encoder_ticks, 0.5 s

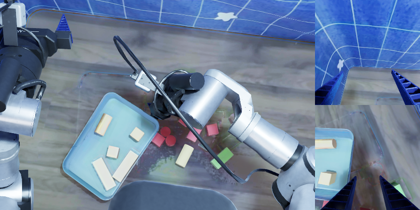R joints -52 -29 54 -90 -54 63 -101, 392 39 73, 18 49 -85, 95 -32 1, 51. L joints -20 24 13 -138 14 90 75, 476 302 332, 88 8 -47, 8 -100 -1, 103. Camera 147 -2 1135, 20 3 -98, 13 -99 0
1454,1720,2657,1023,1435,2765,899,51,1821,2316,2201,478,2211,3077,2902,103

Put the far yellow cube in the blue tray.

1513,1589,2491,1104,1271,2819,611,50,1821,2316,2201,478,2211,3077,2902,103
